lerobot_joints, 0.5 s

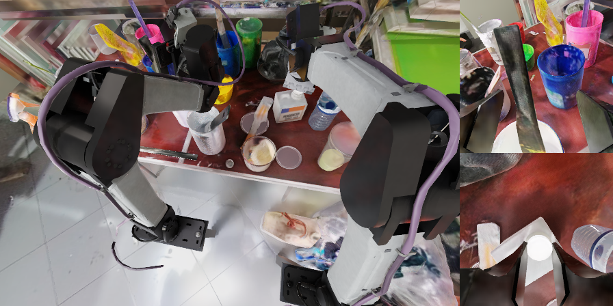R joints 17 123 104 -33 23 25, 506 -33 122, 68 -11 -72, -15 -99 1, 28. L joints -13 106 58 51 -74 15, 423 352 211, 33 94 1, 92 -32 -21, 86. Camera 52 -3 562, 37 21 -90, 33 -94 -9
{"right_j1.pos": 16.6, "right_j2.pos": 122.8, "right_j3.pos": 104.3, "right_j4.pos": -33.4, "right_j5.pos": 23.4, "right_j6.pos": 25.4, "right_grip.pos": 32, "left_j1.pos": -12.8, "left_j2.pos": 105.7, "left_j3.pos": 57.8, "left_j4.pos": 50.9, "left_j5.pos": -74.3, "left_j6.pos": 15.1, "left_grip.pos": 99}

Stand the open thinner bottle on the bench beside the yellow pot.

{"right_j1.pos": 18.4, "right_j2.pos": 123.3, "right_j3.pos": 114.4, "right_j4.pos": -43.7, "right_j5.pos": 24.0, "right_j6.pos": 26.7, "right_grip.pos": 0, "left_j1.pos": -14.1, "left_j2.pos": 90.7, "left_j3.pos": 55.2, "left_j4.pos": 29.3, "left_j5.pos": -56.2, "left_j6.pos": 7.3, "left_grip.pos": 100}
